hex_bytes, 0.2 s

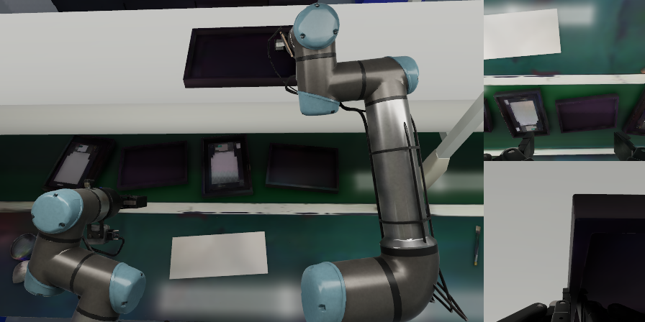R 121 571 711, 2 71 70, -100 0 3, 11. L -355 783 380, 1 87 49, -100 -1 3, 88. Camera 1223, -4 84 53, 100 5 0

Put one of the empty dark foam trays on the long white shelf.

7F87FD7E57FB8018049D37998D496D7F67C27DE760
